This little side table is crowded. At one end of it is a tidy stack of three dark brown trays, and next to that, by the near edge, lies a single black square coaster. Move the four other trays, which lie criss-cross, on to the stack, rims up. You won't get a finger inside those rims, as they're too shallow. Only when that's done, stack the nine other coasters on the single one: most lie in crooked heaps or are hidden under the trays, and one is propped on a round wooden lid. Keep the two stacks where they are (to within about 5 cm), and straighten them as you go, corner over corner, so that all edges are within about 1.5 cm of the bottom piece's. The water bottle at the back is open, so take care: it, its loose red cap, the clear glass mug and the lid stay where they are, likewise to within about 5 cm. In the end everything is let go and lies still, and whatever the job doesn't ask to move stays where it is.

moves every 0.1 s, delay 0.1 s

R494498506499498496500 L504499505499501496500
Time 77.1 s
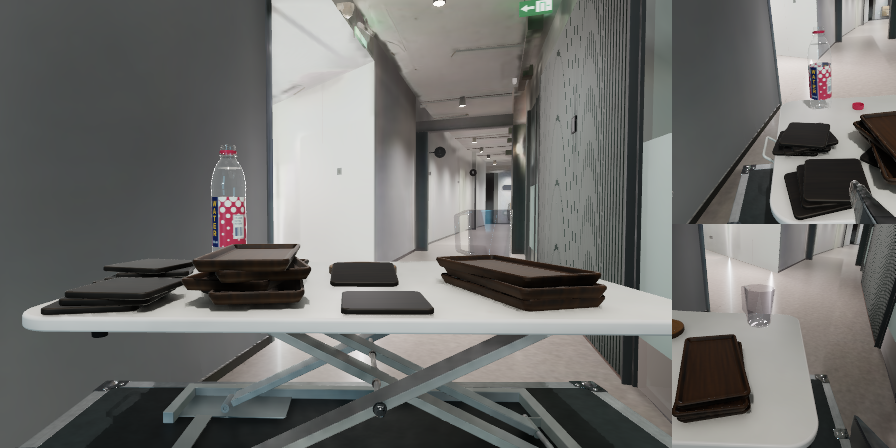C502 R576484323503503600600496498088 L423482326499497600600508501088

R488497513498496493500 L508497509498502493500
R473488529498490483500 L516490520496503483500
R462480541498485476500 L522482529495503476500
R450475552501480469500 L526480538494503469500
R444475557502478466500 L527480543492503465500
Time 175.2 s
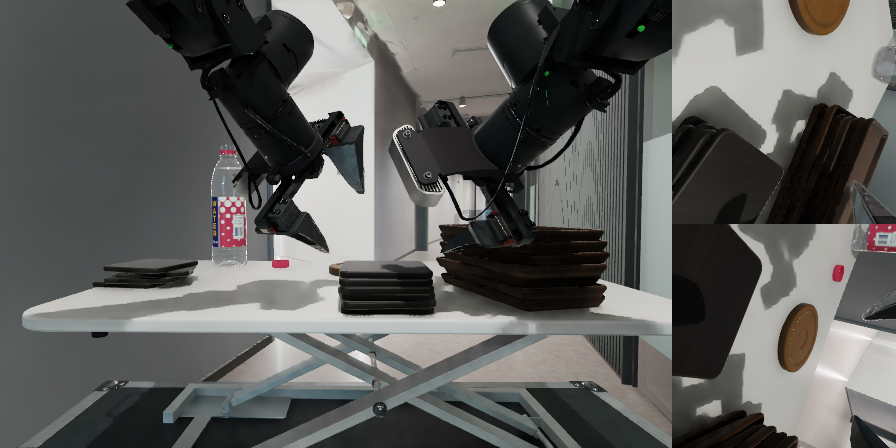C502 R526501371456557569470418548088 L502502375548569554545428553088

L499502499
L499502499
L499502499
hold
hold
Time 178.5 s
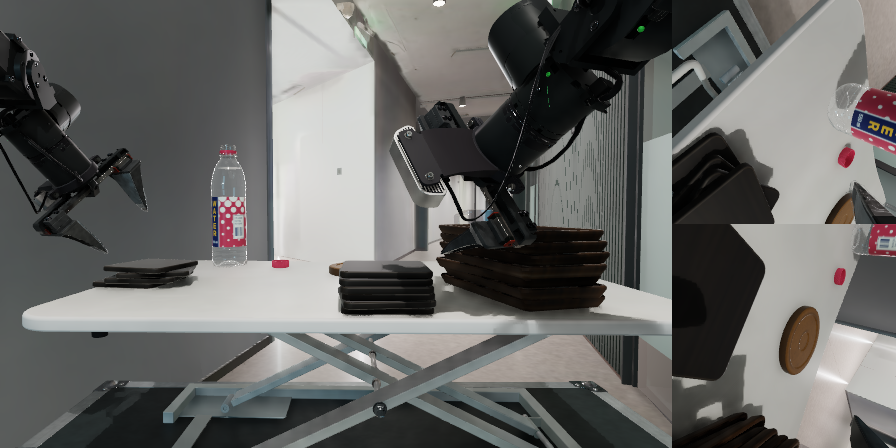C502 R526502371455557568469418548088 L418507416536574557537433564088

L500517500
L500523500
L500522501
L500519502
L502510501
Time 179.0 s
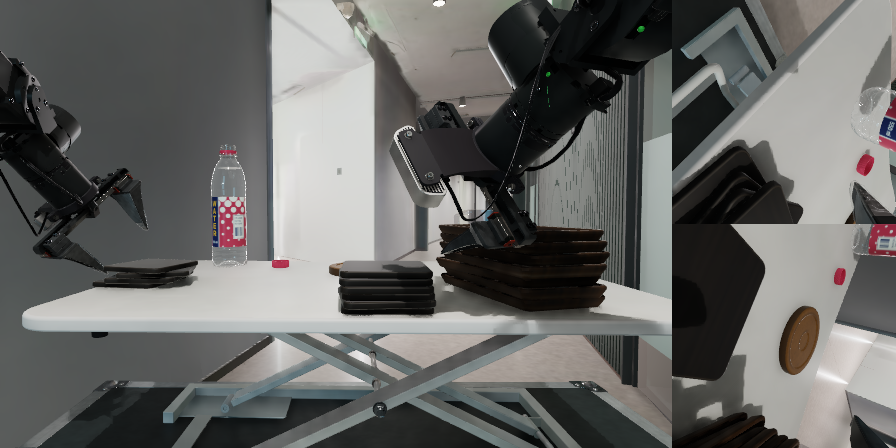C502 R526502371455557568469418548088 L418515415536575556537433565088

L505505500
L508501500
L510498500
L511497499
L514497498
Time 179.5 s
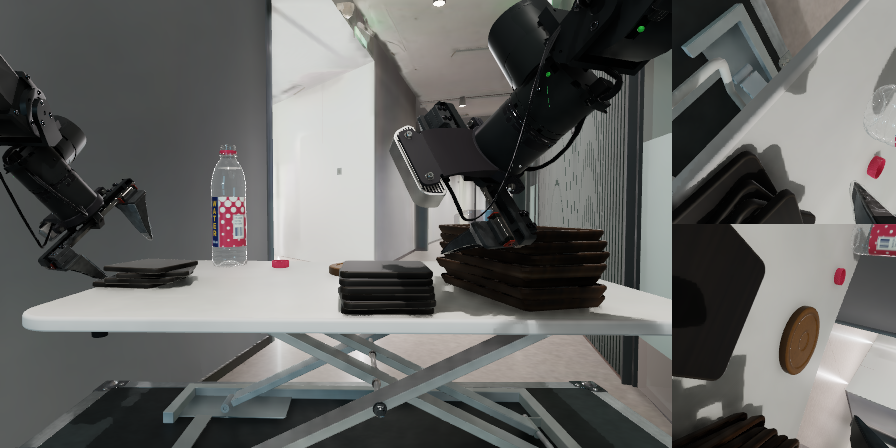C502 R526502371455557568469418548088 L420518415536575556538434564088

L518500497
L522502496
L532501494500502497500
L541501492499503496500
L554501490498504495500
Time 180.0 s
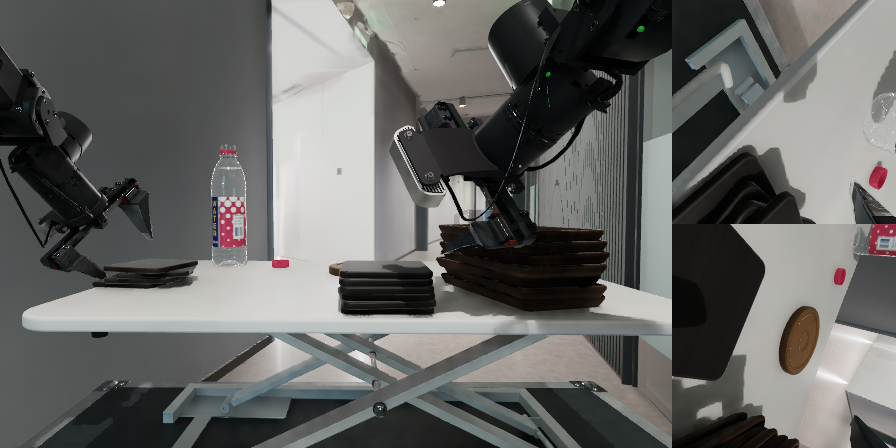C502 R526502371455557568469418548088 L420518415528575560538434565088

L566501487498506492500
L578501484497509489500
L590500481496512486500
L601501478495515483500
L598504478495514485500
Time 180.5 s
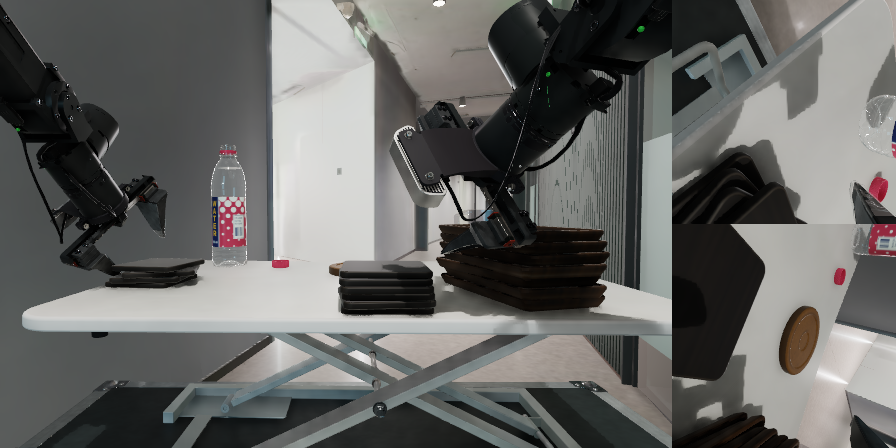C502 R526502371455557568469418548088 L433517413524574563539434564088

R496497503 L546507485496503495500
R492495506 L516506493497497499500
R481496517501501500500 L511504495498497500500
R473499526 L512505494
R465500533500503501500 L500504496
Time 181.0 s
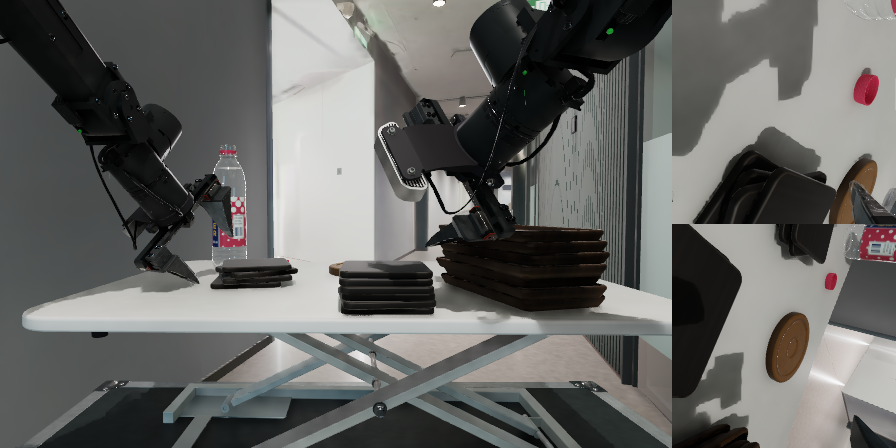C502 R521500375454557568468418547088 L455517409536573558538431562087

R462500536500504501500 L488503499
R461501536501504501500 L486492499
R461501536501503501500 L486480499
R461501537501503501500 L495473501501501501500
R462501537500504500500 L503470503504503500500
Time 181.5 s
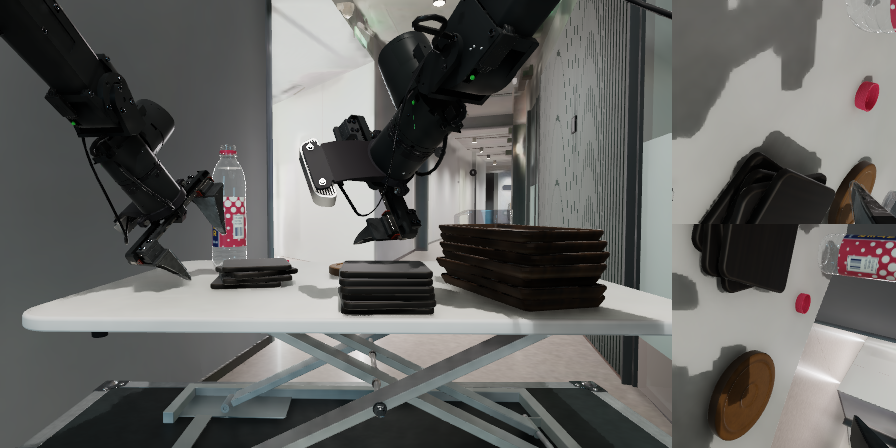C502 R501501393455555571470416546088 L452514409535574557537433564087

R464502534500503500500 L511473507509507498500
R468503531500503500500 L516475509513509497500
R479505521 L516480510514508497500
R488507512 L513485508512507498500
R496504505 L507491505507504499500
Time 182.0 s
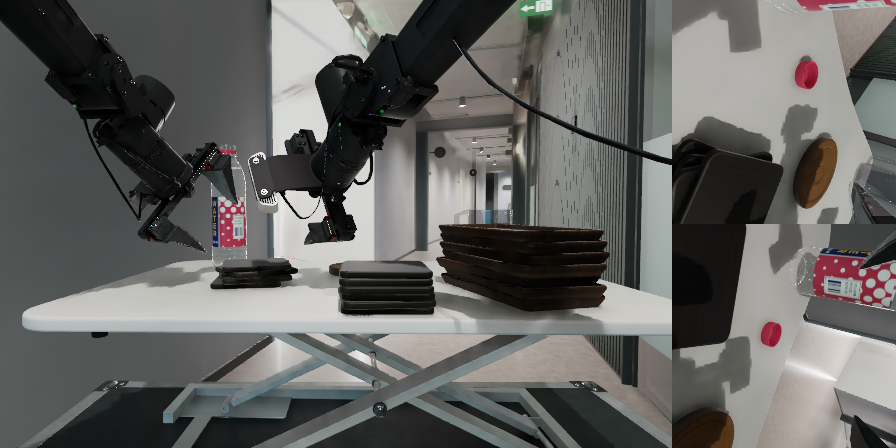C502 R486502408456554572471416546088 L456505412544565563541424550087

R499500502 L503494502504501500500
R500498501 L501497501
R500498501 L500497501
L500495501
L500495501
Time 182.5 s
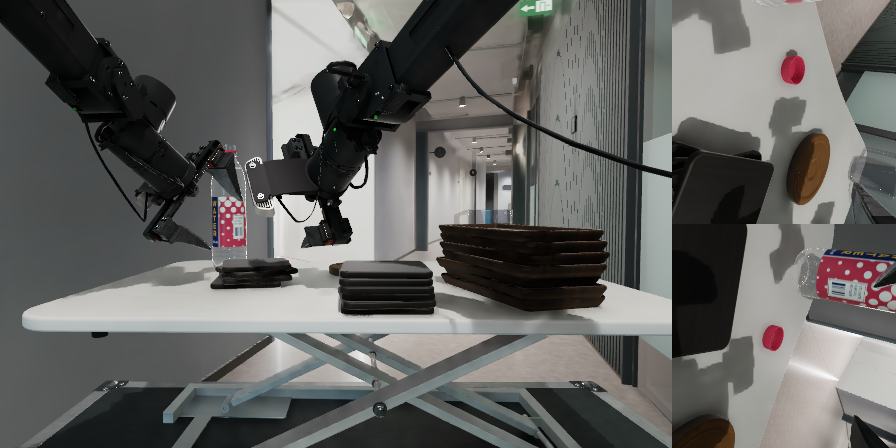C502 R485503408457554572471416546088 L458504413546562564541422547087

L500496501
L500498501
hold
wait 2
L499503501498502500500
L499506502496503499500
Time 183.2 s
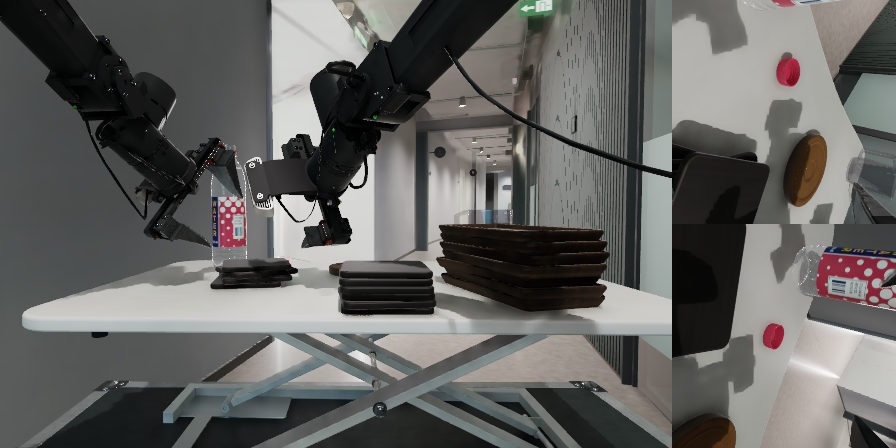C502 R485503408458554573472416546088 L458503413545561565541421546087

R501499500 L499517504493506499500
R501499500500499500500 L498530503489507499500
R503499501501497500500 L499535500491506499500
R505499501501495500500 L500533497494504499500
R507498502502493500500 L501527498497503500500
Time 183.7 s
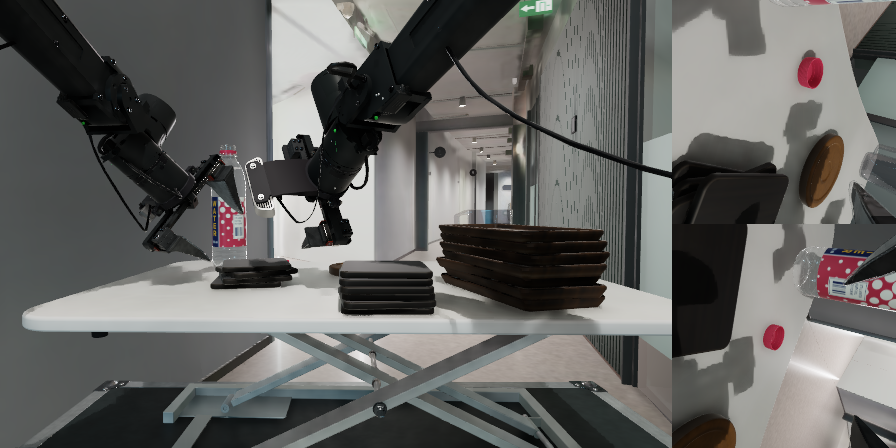C502 R486504409457554572471416546088 L457510415550566557543425549087

R507495502503492500500 L501524499
R507493502503491500500 L503516499
R508494502503491500500 L506509499
R509494501503490500500 L509505499
R509495501504489500500 L511505499
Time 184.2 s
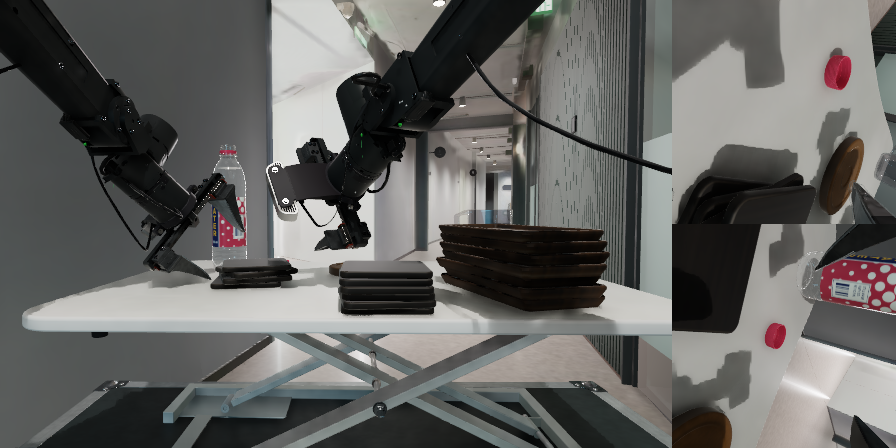C502 R490505410449553568467415542088 L458516415550567555545425549087

R508494501504489500500 L514506499
R508494501504490500500 L516506499
R507495501503490500500 L524505499
R507495500503490500500 L530505499
R506496500503491500500 L531505499
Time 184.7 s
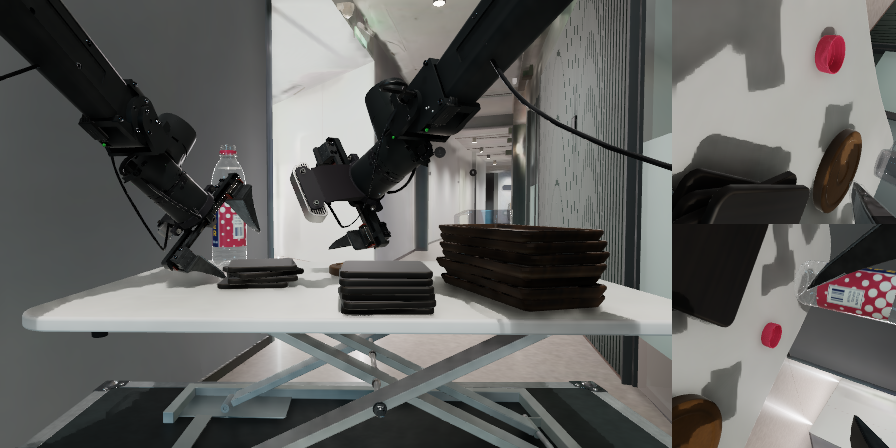C502 R494504411440550562462414533088 L465516415550567555545425549087

R505499499502493500500 L527505498
R503500499501495500500 L518505499
R502500499501496500500 L511505500
R500501499500497500500 L500504500
R500503499 L491503500
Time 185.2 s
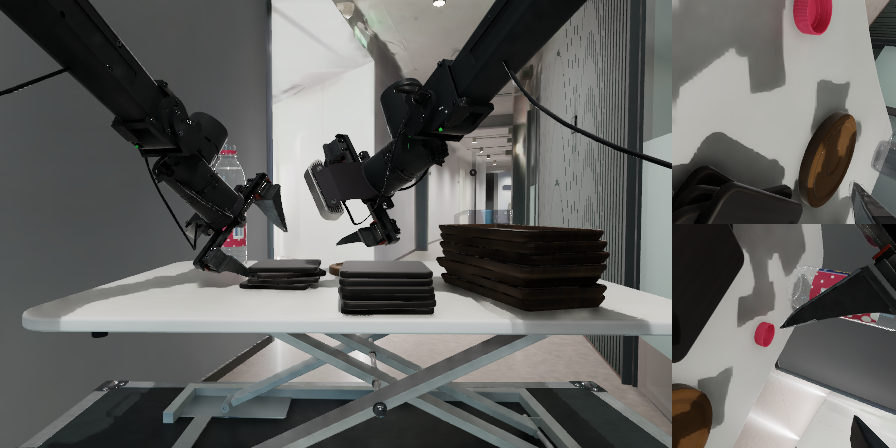C502 R496502411435549559461413529088 L475516415551567555545425549087

R500504499 L489492500
R500506498 L490480500
R500506498 L494474501500497500500
R500505499 L499473502501494499500
R500505499 L500481504502488500500
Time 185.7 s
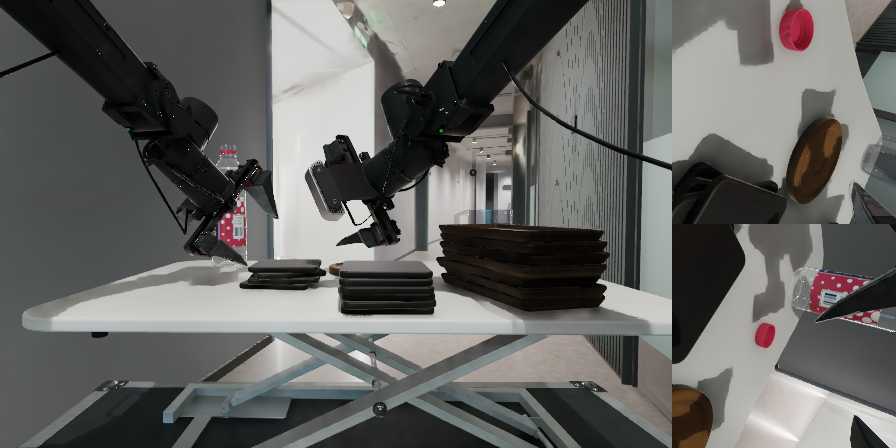C502 R496503411435549559460413529088 L471510416549566557543425550087

R500505499 L499487506502483501500
R500504499 L499493507502484501500
R500504499 L498496506502488500500
R500504499 L497499504501493500500
R500504499 L497500502500497500500
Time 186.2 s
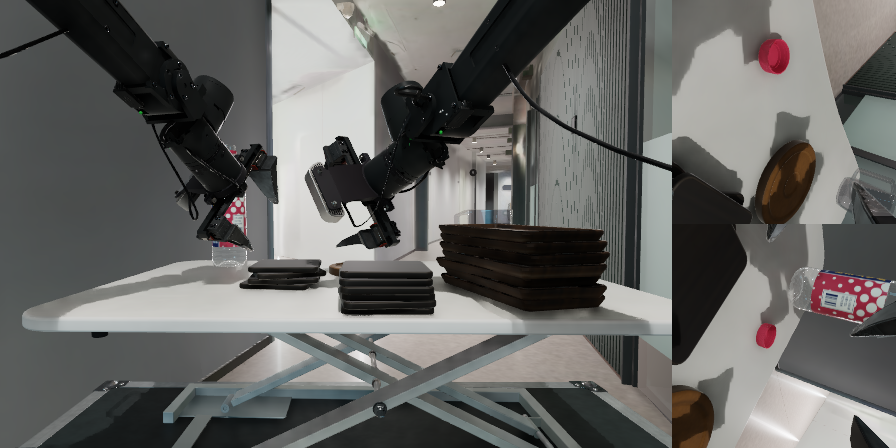C502 R496503411435549559460413529088 L471505418536565567534424555087

R500504498
R500503499
hold
hold
hold
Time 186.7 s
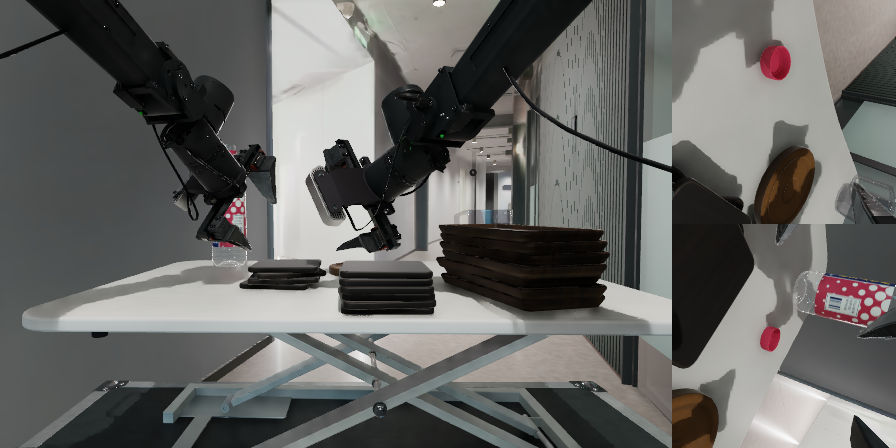C502 R496504411435549558460413528088 L471505418535565567533424556087

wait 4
R495500497500499500500 L501502498
R490502493499498499500 L502504496498500500500
R489508487495497498500 L502511490494501501500
R490515483492497497500 L503516484490501503500
R495517484491498496500 L503518481489501503500
R498516486491499496500 L502517482490501503500
R496511488494499497500 L503512487493502502500
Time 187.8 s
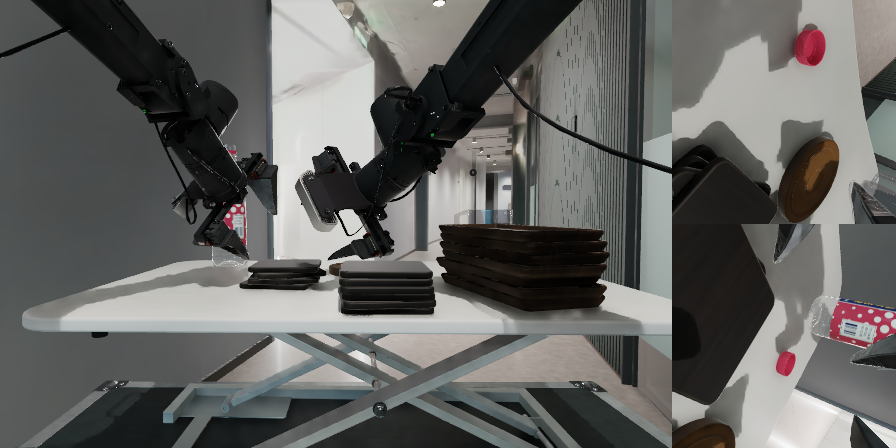C502 R493508406434555551456417533088 L471509413534572560536431563087

R494506491496499498500 L505508491496502501500
R491503492498498499500 L510504493
R489502491 L513503494499503500500
R490501492499497500500 L513502494500503499500
R491499493500497501500 L511500496500504498500
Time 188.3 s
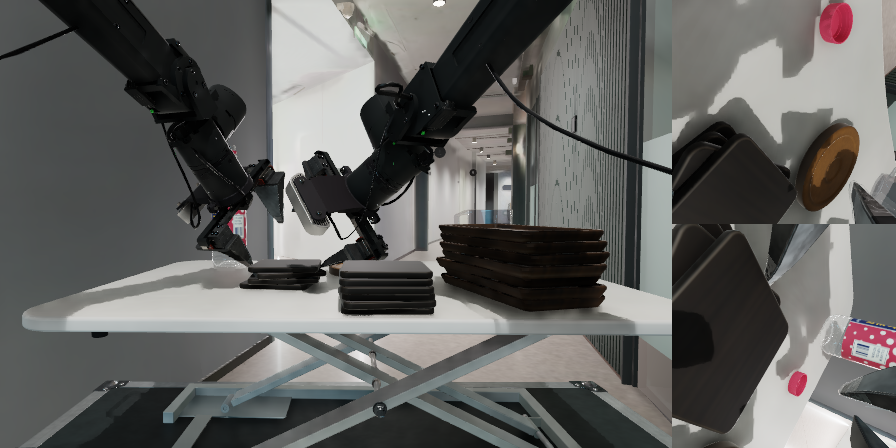C502 R490510403434558548454419535088 L474512410534575556538434565087

R492498493500496502500 L512498496500504497500
R490496493500496502500 L514496496500505497500
R489489492500496502500 L515491495500505496500
R488484491499496503500 L517486494500505496500
R491474487500495503500 L522478489499505495500
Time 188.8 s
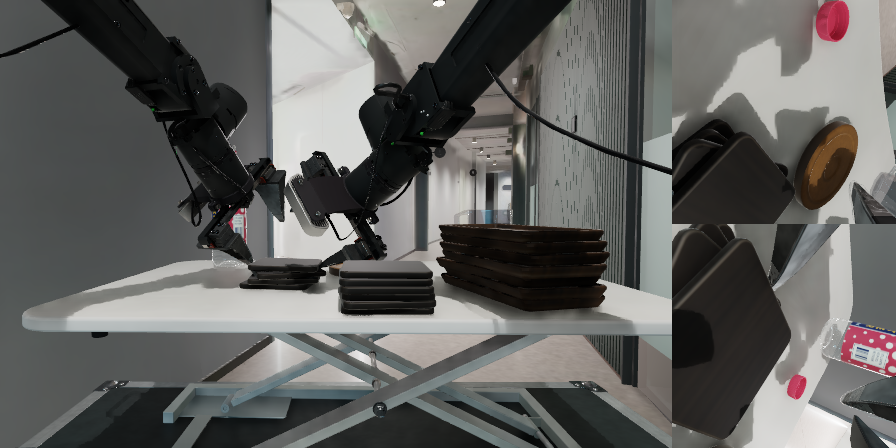C502 R489510402434558547453419535088 L474511410534575556538434565087

R493464482500495504500 L528468485499506495500
R505461471501498504500 L539467472500506495500
R516465461500500504500 L548471460500505495500
R527475456501506504500 L556483450499505495500
R533481456502512505500 L559490448500504494500
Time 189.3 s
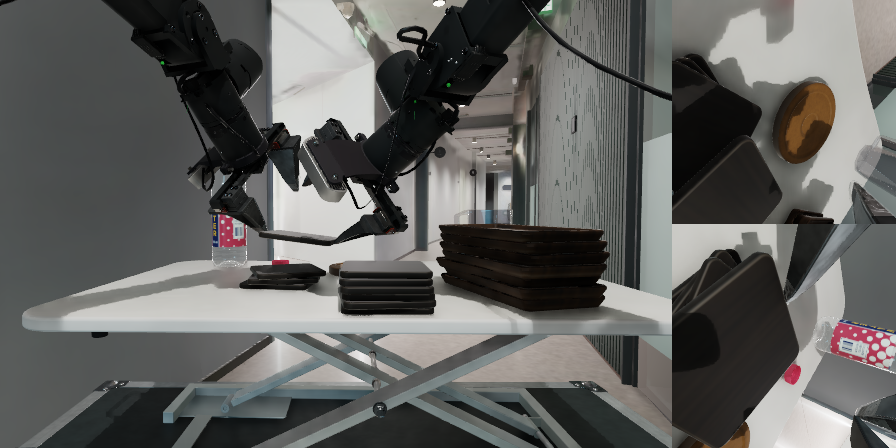C502 R497501391435560547454420538088 L482499401535575557539433564088

R532485459503515505500 L556496450500504494500
R529485464504514505500 L553497453500504494500
R526487470504510505500 L545500458500503495500
R525490472504507504500 L540502461499502496500
R518497480504503504500 L532509469498502496500
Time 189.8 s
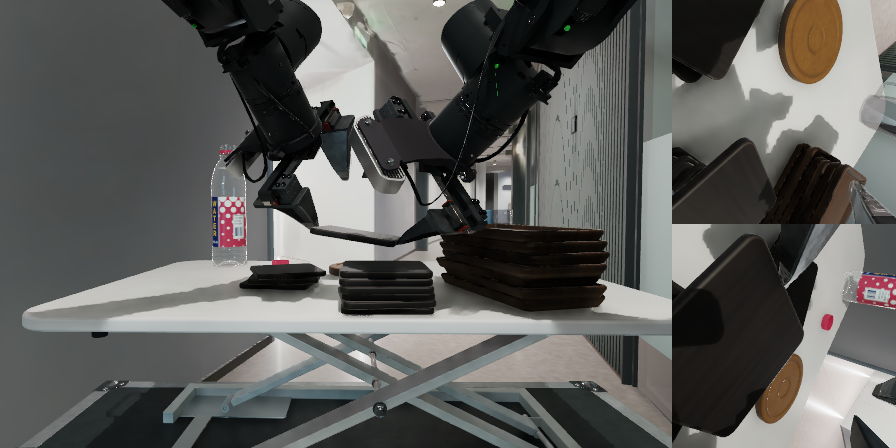C502 R515500372447560560462420546088 L500497382536573558538432562088

R510502486503501503500 L525514477498502497500
R501504494503499503500 L517515487499502497500
R496503497503498503500 L513513492500503497500
R495502500503498503500 L510511495500503497500
R494503500502498502500 L509511496499503498500
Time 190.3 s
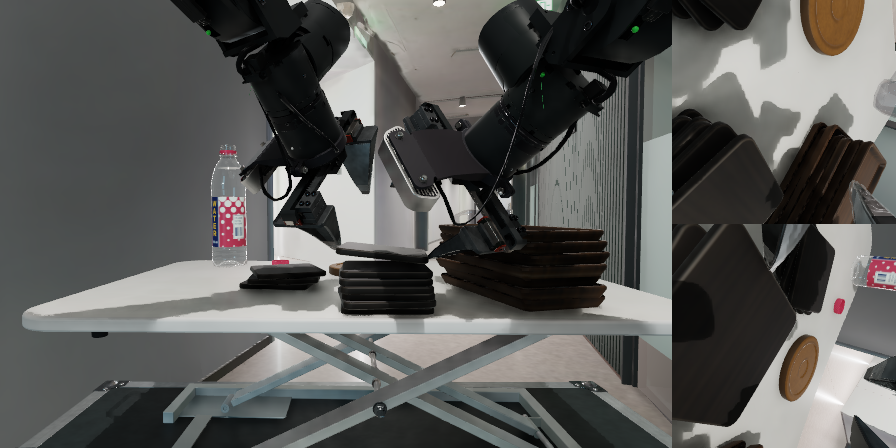C502 R521503367449558563465418546088 L505502376535573558538432563088

R496503500 L507511496499502498500
R498504500501499501500 L505511497499502499500
R500502500500500501500 L502510497499501500500
R502503499500501500500 L500508498499501501500
R504502499 L497506499
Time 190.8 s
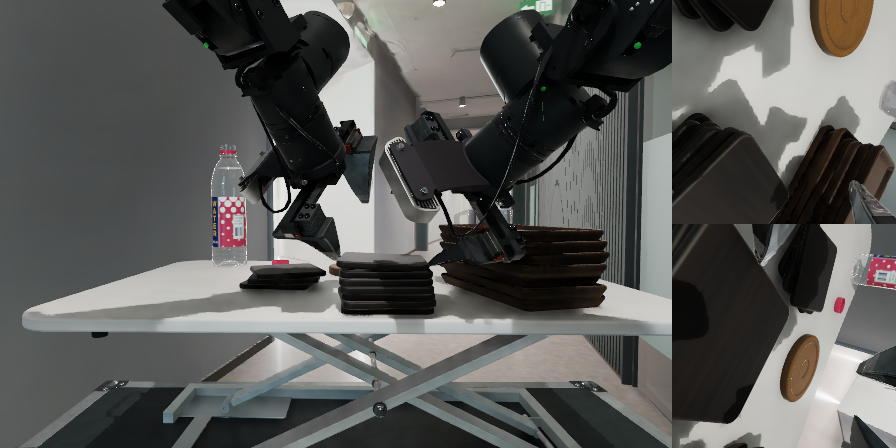C502 R521505368449557564465418545088 L505505375535573558538432563088

R507501499 L495505499
R509497499 L492501499
R510493498 L490496500
R507488497 L493489500
R505485497 L496487498
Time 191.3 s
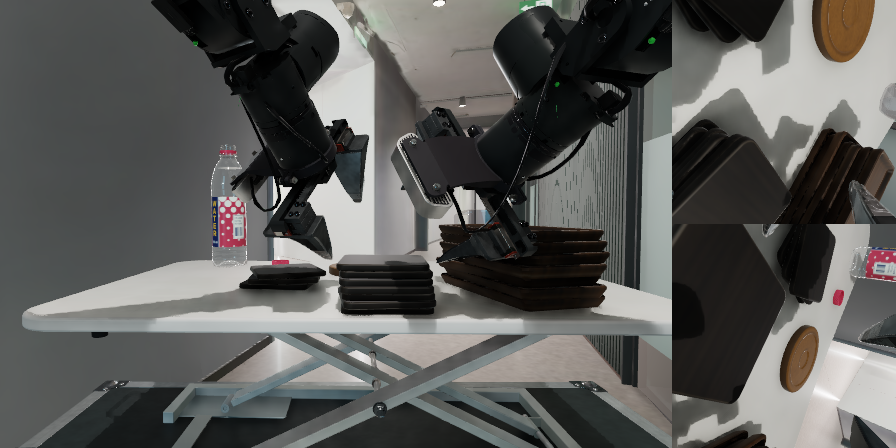C502 R524503368449556565466417545088 L502504376535573558537432563088

R502489498 L498492498
R501497498 L500497498
R501502497 L500502498
R501502498 L499503499
R501502498 L500502499
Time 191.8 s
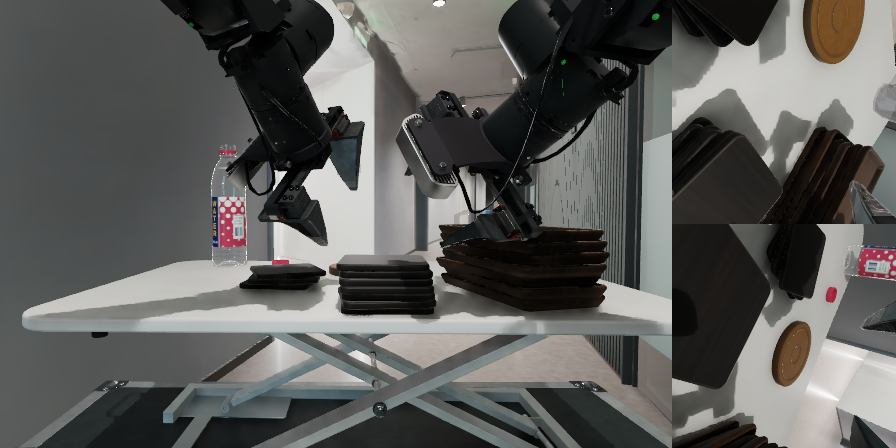C502 R525500368449556565466417545088 L501501375535574558538432563088

R500501498 L500502499
R500501498 L500502499
hold
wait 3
R495500506 L495501506499498500500
R491500513500499500500 L489501512500497500500
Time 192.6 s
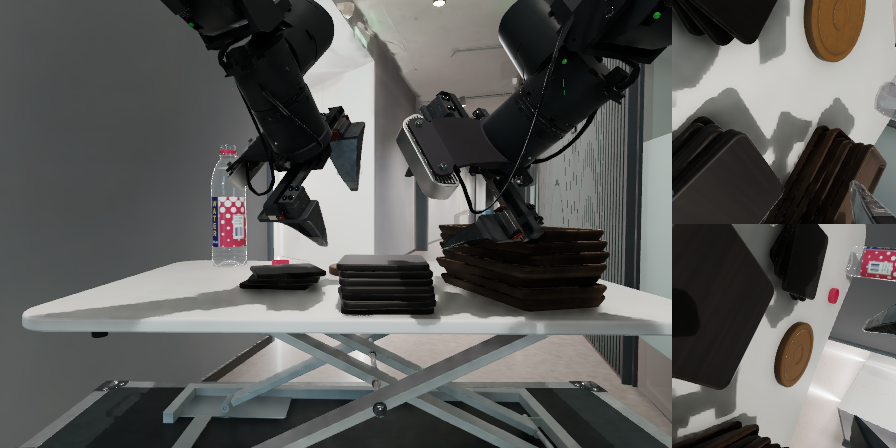C502 R525500368449557564465418545088 L501501375536574557538432563088

R480500531502498500500 L475501529500493500500
R471501543502496500500 L465502542500490500500
R463501553504495500500 L456502552500488500500
R460500556504494501500 L453503553500487500500
R459501557504494501500 L453504553500488500500
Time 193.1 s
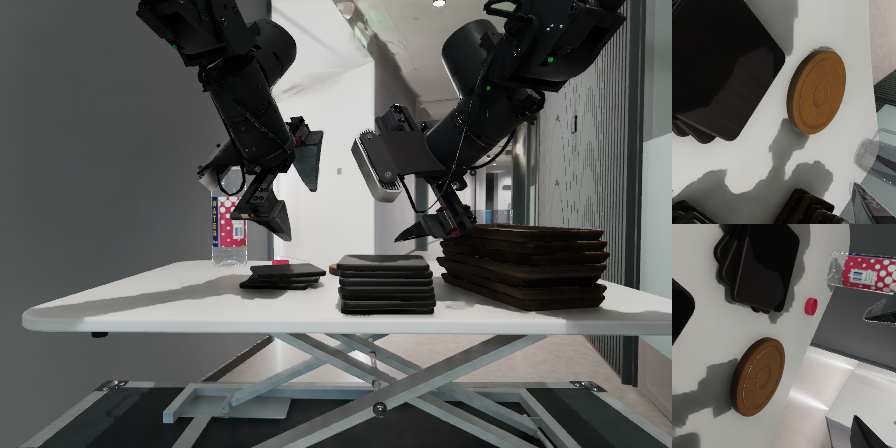C502 R512499386445554564464416540088 L486500393527573562529432567088

R458501557503494501500 L453503553500488500500
R462506552503494501500 L457507549500488500500
R465511546502494501500 L460511545499489500500
R477520529500496500500 L475520527498493500500
R488525514 L488526512498496500500
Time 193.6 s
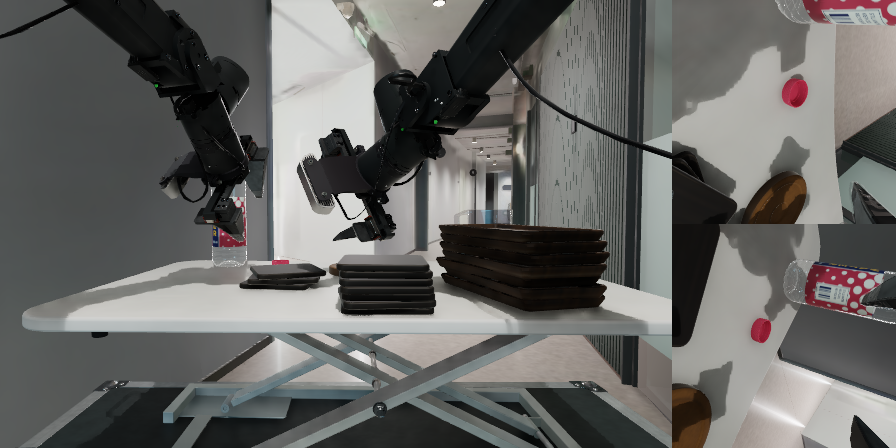C502 R495502412439549562463413532088 L465503416515573567516431571088

R494519502498499499500 L503520498497499500500
R496511498498499499500 L510513492496501501500
R497502498 L509506493497501501500
L504504496
hold
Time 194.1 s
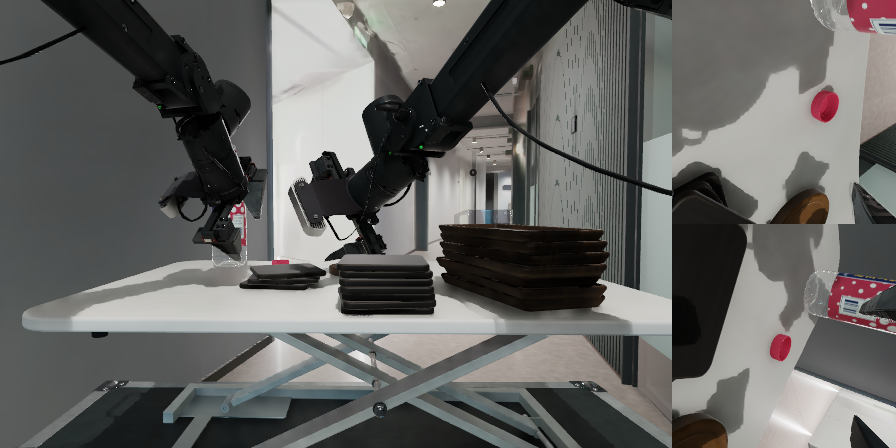C502 R492509412438552559461414534088 L466510415515576563516435574088

hold
hold
hold
hold
hold
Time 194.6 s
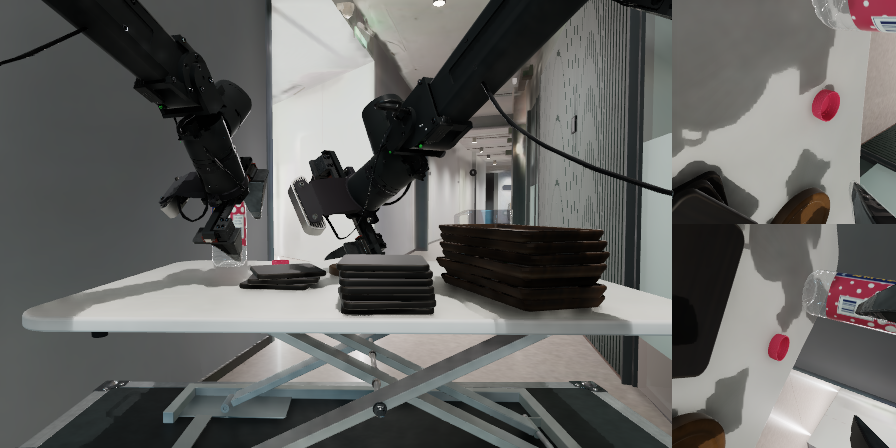C502 R492508413438551560461414533088 L466510415515576563516435575088

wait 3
R500502499499500500500 L503502497499500500500
R500503498498500500500 L505504494497501500500
R500507495496499499500 L507509487494502501500
R500510493495499498500 L511512482492503502500
R501510493495500498500 L511512482492503502500
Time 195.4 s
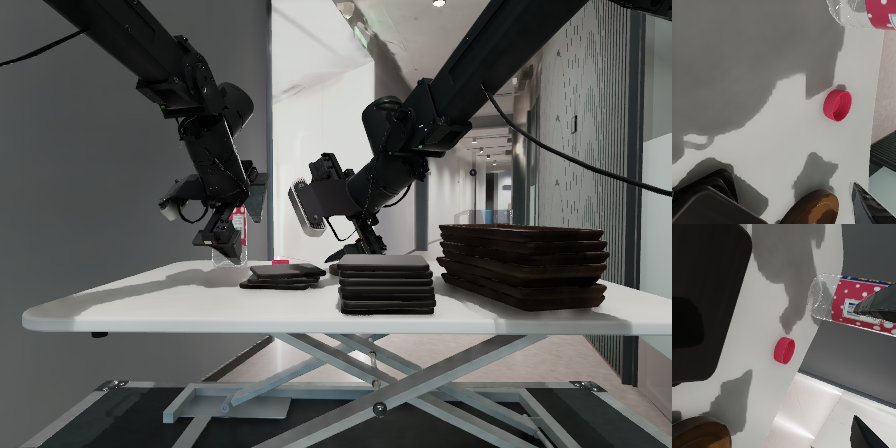C502 R492510412438553558460415535088 L466512413514579560517439577088

R501509494495500498500 L510510483493503502500
R498507494497500498500 L509507488495503501500
R496505494498499499500 L510504490497503501500
R492503494 L513502492498503500500
R491502493499498499500 L516501492499504500500
